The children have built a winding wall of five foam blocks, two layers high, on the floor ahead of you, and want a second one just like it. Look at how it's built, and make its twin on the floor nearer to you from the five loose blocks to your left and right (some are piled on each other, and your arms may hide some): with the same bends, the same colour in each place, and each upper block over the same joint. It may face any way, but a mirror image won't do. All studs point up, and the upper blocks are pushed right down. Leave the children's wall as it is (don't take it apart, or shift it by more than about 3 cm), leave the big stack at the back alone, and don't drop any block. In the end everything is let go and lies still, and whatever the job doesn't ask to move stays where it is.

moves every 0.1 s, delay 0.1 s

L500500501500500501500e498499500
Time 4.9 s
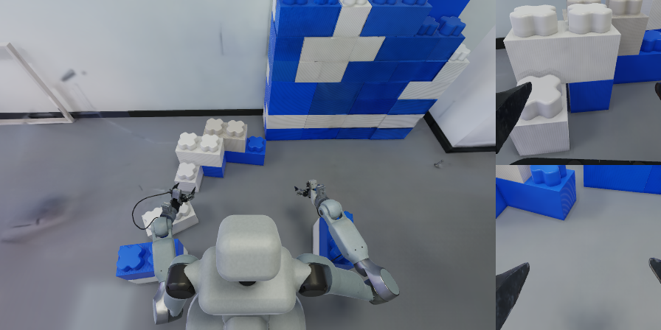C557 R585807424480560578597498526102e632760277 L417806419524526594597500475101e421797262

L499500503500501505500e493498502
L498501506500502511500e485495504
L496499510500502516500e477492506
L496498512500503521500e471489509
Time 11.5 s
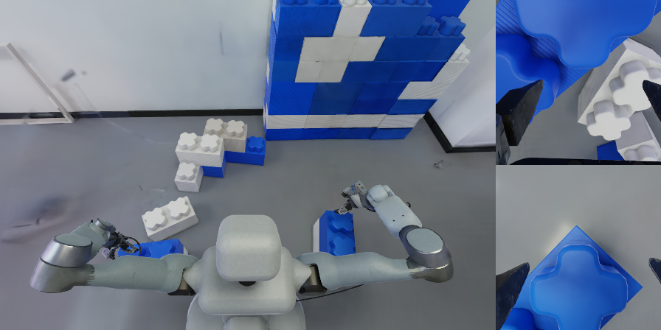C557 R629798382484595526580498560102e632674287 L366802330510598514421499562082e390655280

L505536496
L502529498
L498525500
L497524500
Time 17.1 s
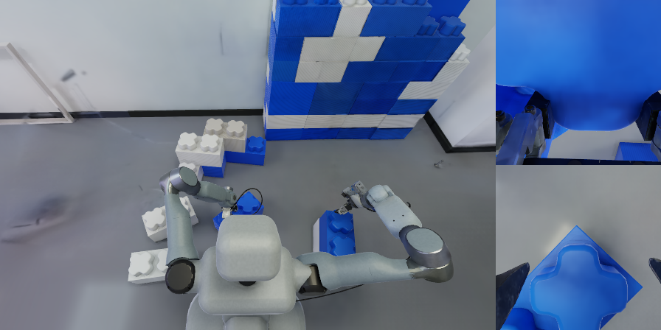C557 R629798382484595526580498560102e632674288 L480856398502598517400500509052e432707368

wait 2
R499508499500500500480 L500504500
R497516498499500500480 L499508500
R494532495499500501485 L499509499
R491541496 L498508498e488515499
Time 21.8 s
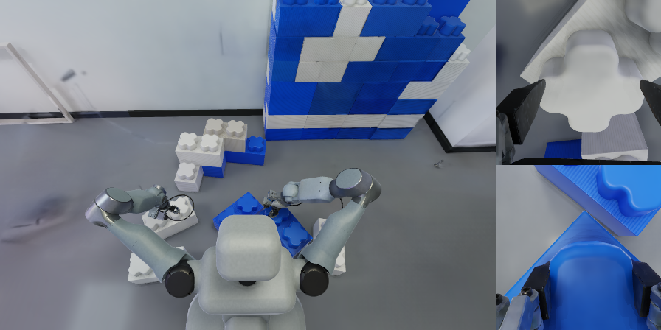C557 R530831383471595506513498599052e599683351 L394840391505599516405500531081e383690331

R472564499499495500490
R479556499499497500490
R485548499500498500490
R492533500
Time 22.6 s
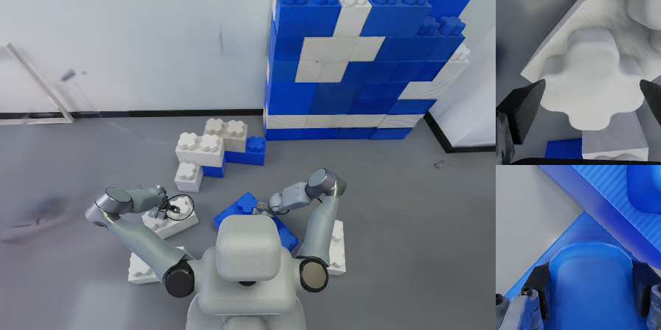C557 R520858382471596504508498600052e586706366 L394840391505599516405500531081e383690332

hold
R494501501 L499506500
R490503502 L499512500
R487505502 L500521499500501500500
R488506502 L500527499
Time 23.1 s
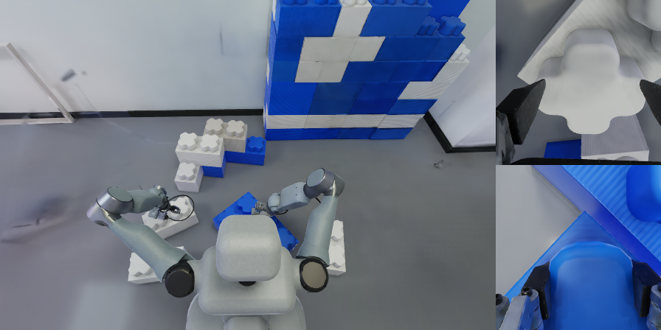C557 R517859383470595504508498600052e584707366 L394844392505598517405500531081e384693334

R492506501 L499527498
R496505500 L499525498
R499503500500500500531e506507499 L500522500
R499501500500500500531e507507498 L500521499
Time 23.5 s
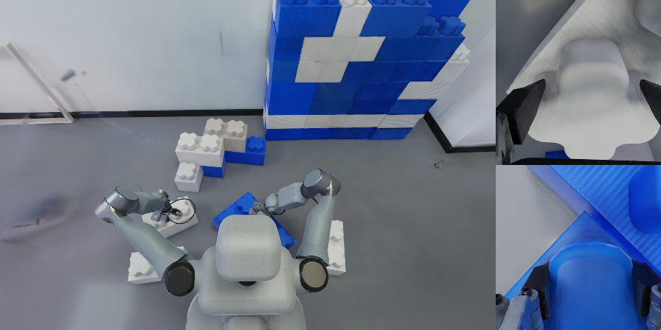C557 R515861383470595504507498600053e583709367 L394853392505598517405500532081e385699338

R500501500499501500527 L500516499499500500485
R500501499499500500510 L500512498499500500485
L500506500500500500460
L500502499500500500460
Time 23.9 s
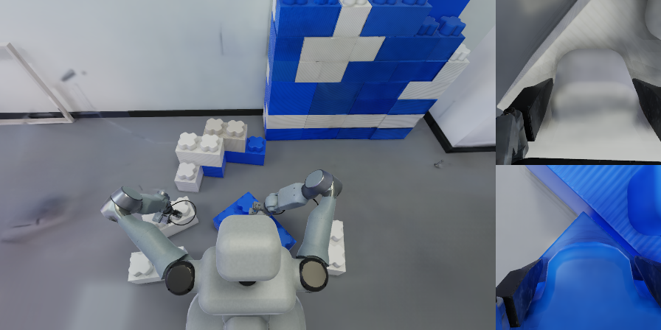C557 R514861383470595504508498600081e584710367 L394859391505599516405500532058e386703340

L501500500500500500460
L501500500500500500460
L500501500500500500460
L500501500500500500460
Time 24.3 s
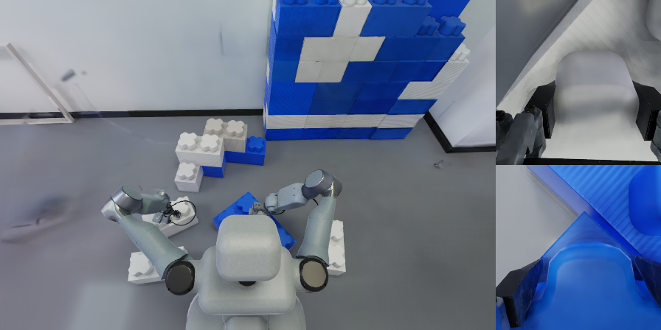C557 R514861383470595504508499600081e584710367 L394859391505599516405500532052e386703340

R500493500 L501494500
R500486500 L501488500
R500469500 L505479502
R500456500 L509474502
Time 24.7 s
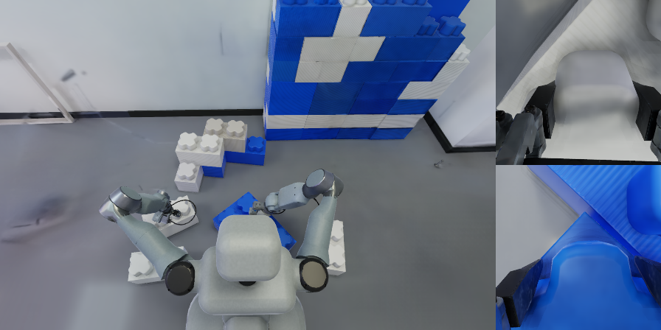C557 R515856383471596503508499600081e586706365 L395854391505599516405500531052e386701339

R505457499501502500500 L525480505500498500490
R511465496501503500500 L537490508500496500490
R529479486500507499500 L554497510500495499490
R546489481500510498500 L561500511500494499490
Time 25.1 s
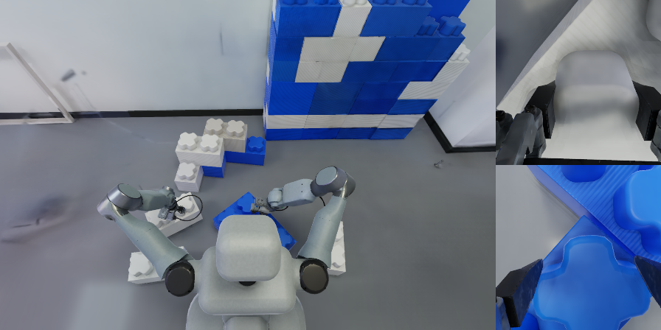C557 R520841382471595507513497599081e595695359 L407849395503599517403499525052e389697342

R560497474498513497500 L565502510500493499490
R562497473498514497500 L564503512500493499490e532505529
R564497472499514497500 L561503511500494500490e534505529
R563497471499514497500 L556502511500495500490
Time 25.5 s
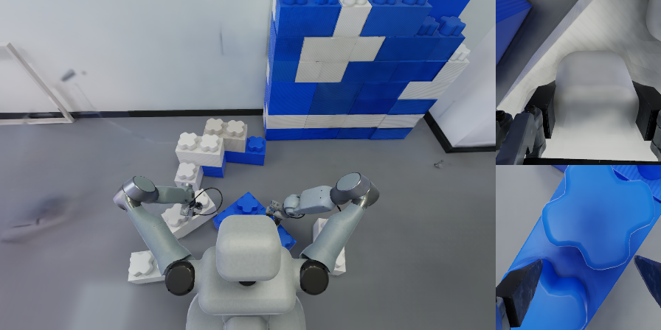C557 R545840373476596511532498595081e611690346 L433850401502599517401500513052e399699351

R562497472498515497500 L543508507500497500490
R563497473498515498500 L532513507500498500490
R563496473499514498500 L515515504
R563497473498515498500 L507513503
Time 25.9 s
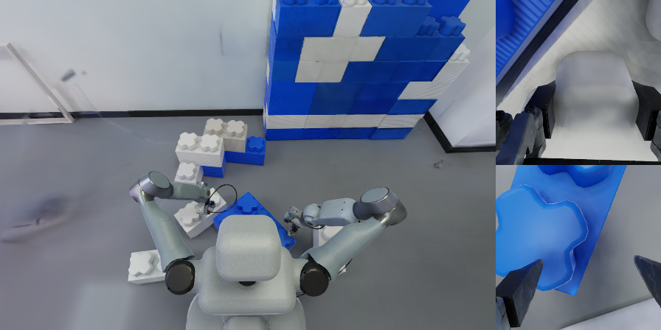C557 R571839363481597514550498586081e625686327 L447854403502599516400500510052e408703358

R561496473498515498500 L501507502
R563496475499515497500 L501502501
R563496474499515498500
R564497474498515498500
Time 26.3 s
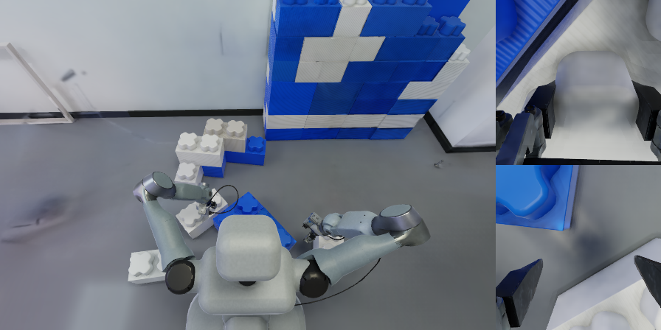C557 R594838354485598515567498574081e630680312 L447856403501599516400500509052e409705359

R564498475498515497500
R561498477498514497500
R548505481498510498500
R537511487499507498500e508508490
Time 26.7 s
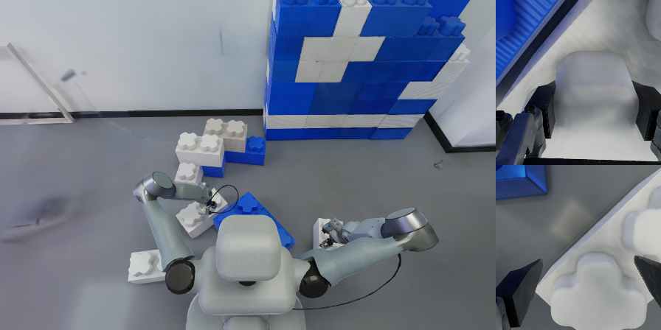C557 R617838345491598515579498561081e630676307 L447856403501599517400500509052e409705359

R519514491499505499500e510514491
R510514495
R504508498
R502502501
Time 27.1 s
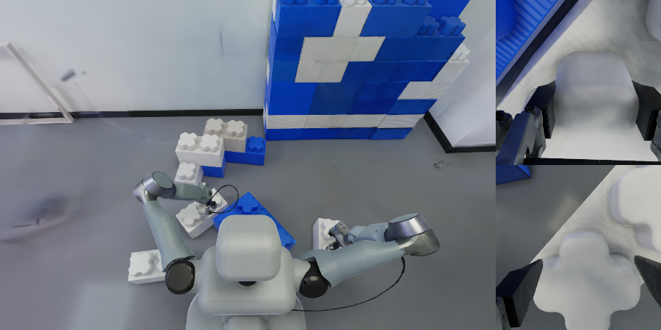C557 R622843343492599514582498558081e632679305 L447856403501599517400500509052e409705359

R500500502
hold
hold
hold
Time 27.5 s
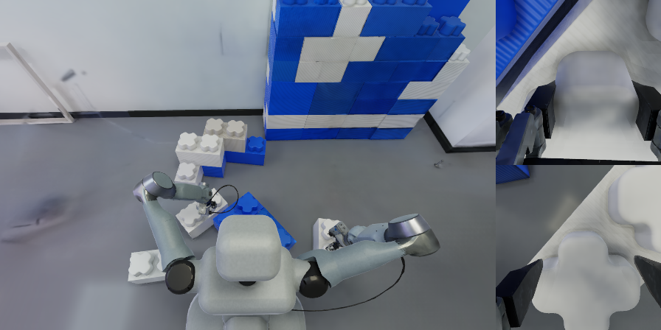C557 R622843343492599514582498558081e633681304 L447856403501599517400500509052e410706359

hold
R499506500 L504502499
R497512500 L509504499
R496520500 L512506498
R496526502 L512507497
R498526501 L508507498
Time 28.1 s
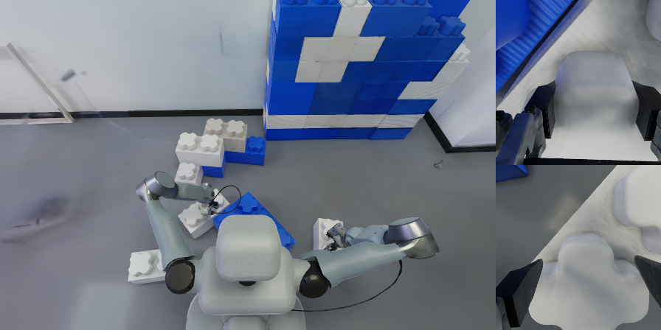C557 R621850343492599514581498558081e636688303 L451857403502599517400500509052e411707360

R500523501 L504506498
R501521501 L500503499500500500531
R500520501 L499502499500500500531
R500514501501500500485 L499501499500500500526
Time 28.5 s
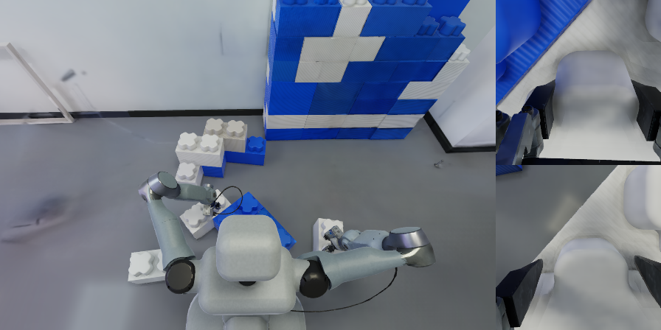C557 R621858343492599514581498558081e640697300 L453859403502599517400500510064e413708361

R501509502501500501485 L499501499500500500509
R501504502500500500460 L499501498
R501502501500500500460 L499501498
R499500501500500500460 L499501498
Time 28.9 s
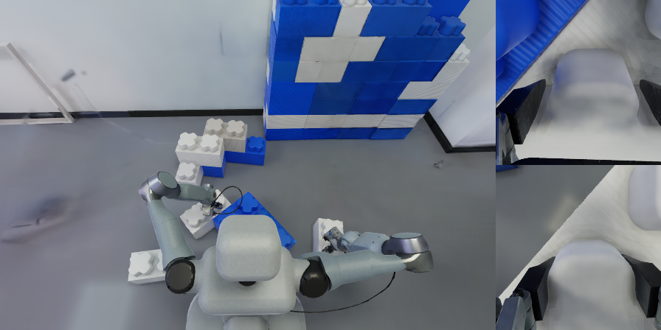C557 R621862343492599515581498558052e641702297 L452858403502598518400500510081e413708361

R499500500500500500460 L499501498
R499500500500500500460 L500501498
R499500500500500500460
hold
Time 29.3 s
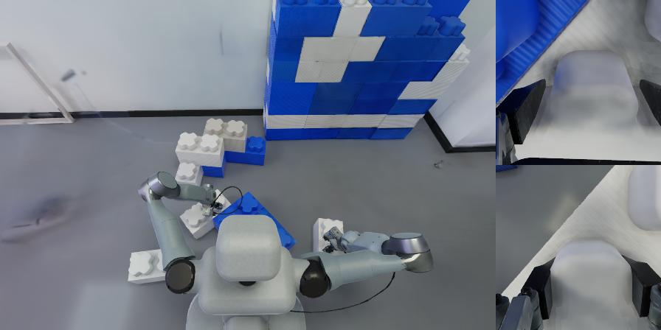C557 R621862343492599515581498558052e641702297 L452859403502598517400500510081e412708361

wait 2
R500493500 L500493500
R499485500 L500486500
R497467501 L499469501
R493453501500499500490 L499456501
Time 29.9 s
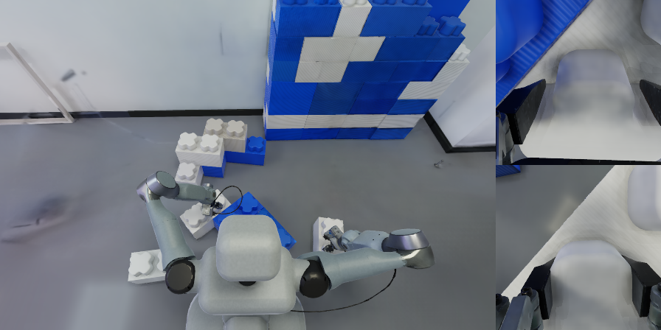C557 R620855344492599515582498558052e638693301 L452853402502599517400500510081e411704359

R485443505500497500490 L496457498500498500500
R478439505499496500490 L492465492500496500500
R473437507500495500490 L479480477498491500500
R474437508501496500490 L470489466498487500500e477483479
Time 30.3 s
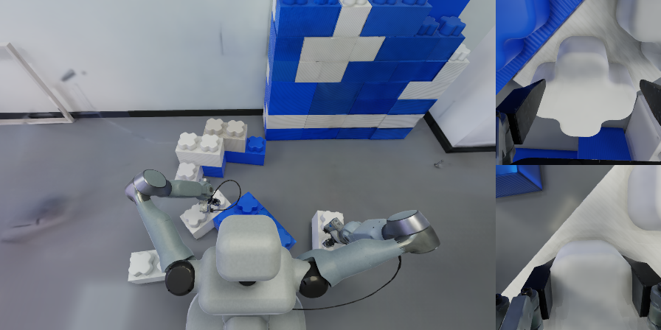C557 R612831347491599514578498562052e626670305 L448839399501599516400500502081e404694353

R474439507500496500490 L461494456497484500500e473486475
R476440508500495500490 L459495452496483500500
R474452511501494500490 L457496452496482499500
R472463514502494499490 L458495452497482499500
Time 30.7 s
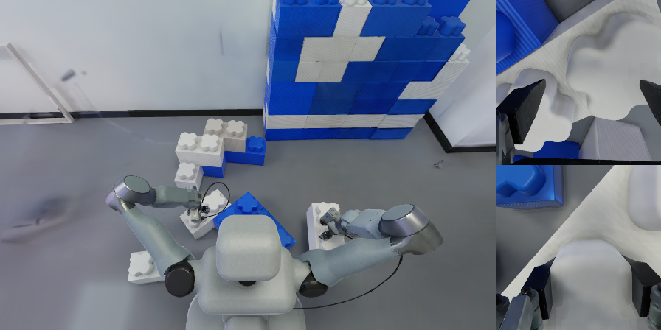C557 R602808350490599513574498567052e613653301 L431838380498599511402500478081e391690340

R458480516501490500490 L457495452497482499500
R446490521500486500490e499502512 L459495452497482499500
R438497523500483500490e502507524 L458495453497481499500e472494449
R435498525501482501490 L459495453497481498500e476493446
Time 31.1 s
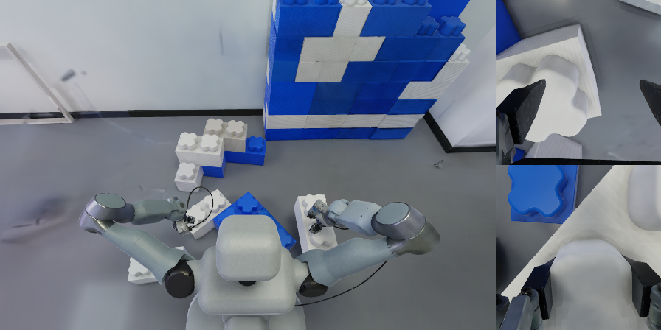C557 R582803357489599512562498579052e607649304 L413836361496600506412500453081e378688321

R435499524500481501490 L458495454498482498500
R437499524500481500490 L458495454498482498500
R438499527501481500490 L459496457498482498500
R438499528501482500490 L460496459498483498500
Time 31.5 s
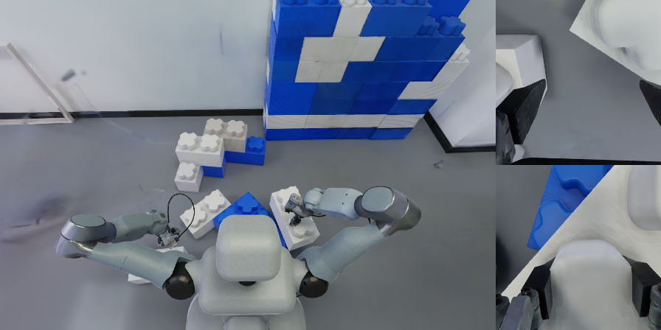C557 R556803366485599508539498592052e601652320 L397835342499600502427501432081e373683304

R438499528500483500490 L467503468498487499500
R437498529500484500490 L473511477499491500500
R439498529501486500490 L485514488500495500500
R441499529501488500490 L491514494
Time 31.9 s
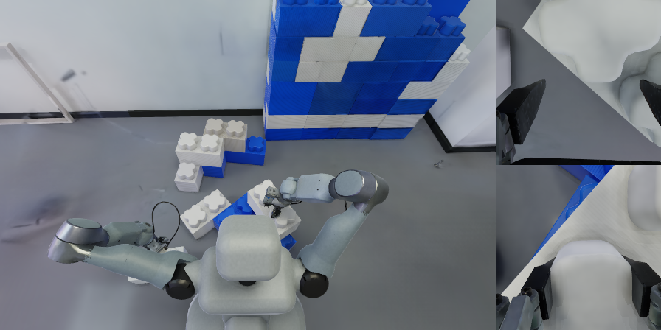C557 R531802376484599505518498598052e586654336 L387838332500600500437500423081e374679300

R453504523501492500490 L497508499
R463509519501495500490 L498502501
R480513511 L498499503
R490513507e502516515 L498499503
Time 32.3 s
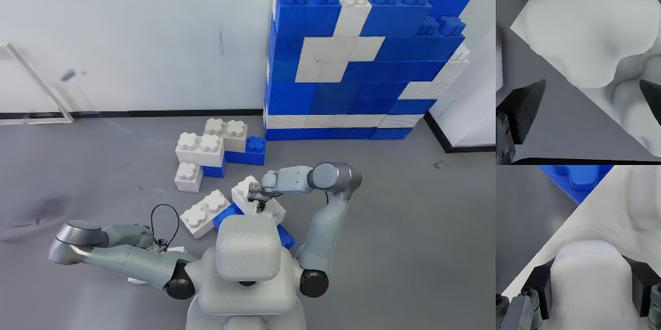C557 R515806382484599504509498600052e576658346 L386840331501600500437500422081e373682300

R497507504e508512508 L499500503
R497502502 L499500503
R498499502
R500499503
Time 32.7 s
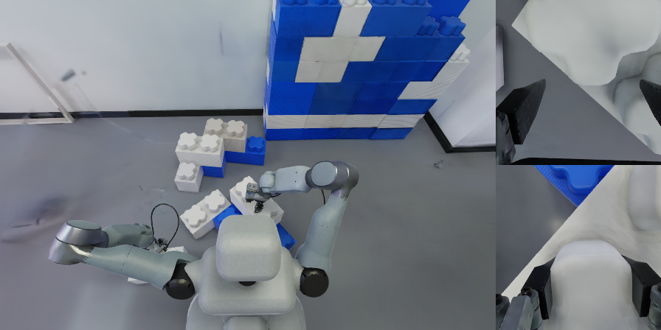C557 R515808383484599504509498600052e576662348 L386840332500600500437500422081e373682300

R500499502
R500499502
R500499502
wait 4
R501504500
R502509500499499501490
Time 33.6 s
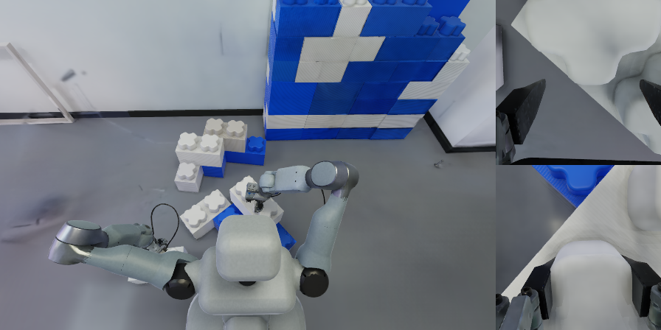C557 R515808384484599504509497600052e576662349 L386840332500600500437500422081e373682300

R502512500
R504513499
R503511499
R503509499e506509505
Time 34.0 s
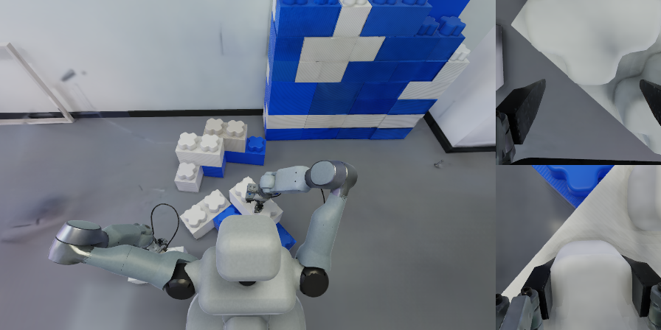C557 R514812383483598503508498600052e577664351 L386840332500600500437500422081e373682300

R503506500e506507503
R500502499
hold
hold
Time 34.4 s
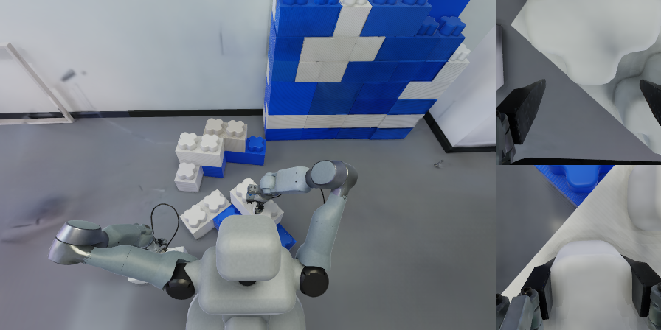C557 R515813383483599503508499600052e578667352 L386840332500600500437500422081e372683299

hold
R500506500 L499506500499499500500
R500512500 L499512500
R500519499 L500520500
R501523499 L500525500
R503521499 L500525500
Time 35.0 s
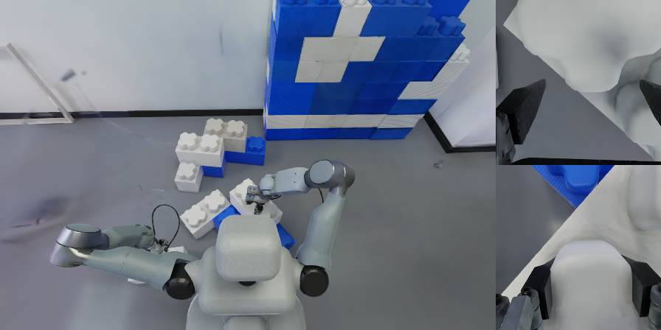C557 R514818384483598503508498600052e577669354 L386846331500600499438500422081e370689298

R504517500e504515508 L499522501
R504512500e506512506 L499520501
R501507499 L499520501
R499503500500500500531 L500515501500499500485
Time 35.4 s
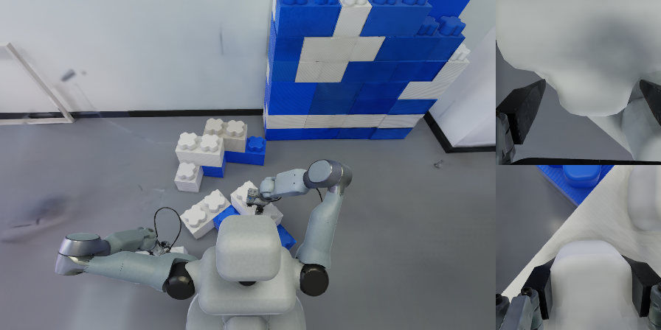C557 R515823384483599503508498600052e578674357 L386856331500600499438499422081e366701294

R500502499500500500531 L500509501500499499485
R500502499500500500526 L500504502501500500460
R500502498500500500509 L499501501501501500460
R500502498 L501500500500501500460
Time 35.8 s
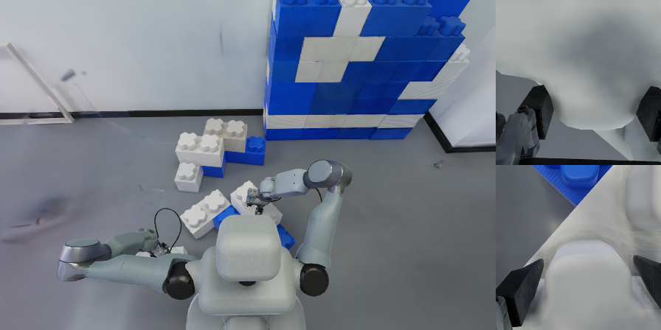C557 R515824384483599504509498600081e578675357 L385859332500600500438500421052e364706292

R500501498 L502500500500500499460
L502500500500500499460
L501500500500500500460
hold
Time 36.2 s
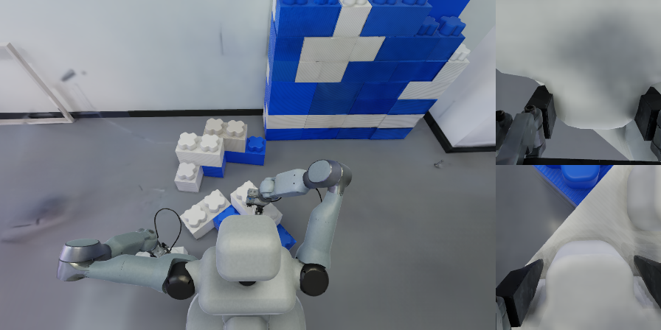C557 R515824384483599503509498600081e578675357 L385859332500600500438500421052e365705292

hold
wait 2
R500493500 L501493500
R500486500 L501485500
R500469502 L502467503
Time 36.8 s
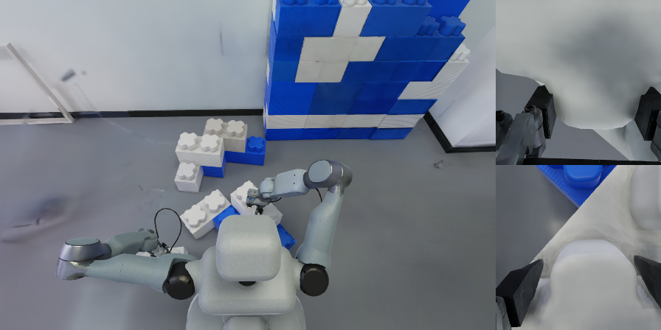C557 R515822383483599503509499600081e579672355 L386856331501600500438500421052e367699294

R500456502 L505453506500502500490
R506456504 L512442512500504500490
R513463503 L519439514500504500490
R534476502 L523438516501505500490
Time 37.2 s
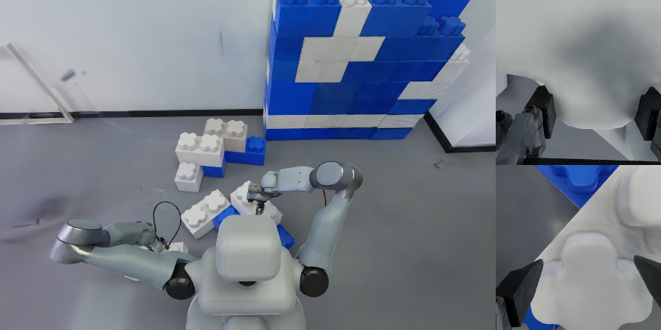C557 R517806383482598503508499600081e583663347 L391834336501600499436500423052e375678300

R551486502e519481473 L522438516500506501490
R564491501e522484471 L521438516500506501490
R569491502 L522439519501506500490e531458479
R571491502 L523452520501507500490e523471484
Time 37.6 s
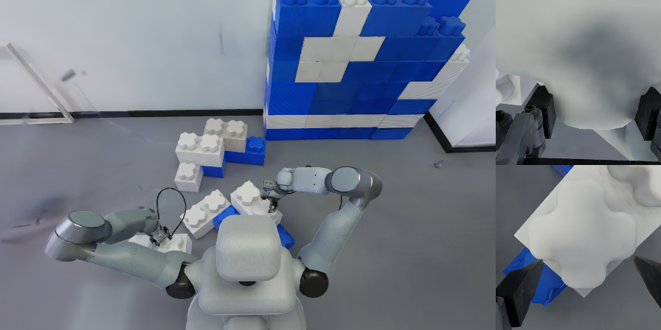C557 R539801384483598503507498600081e593658336 L400810341501600498430499428052e387660298

R570491501 L524464522502508501490
R569490502 L535480527501512501490
R570490504 L546491533501515500490
R570490504 L553497536500518499490
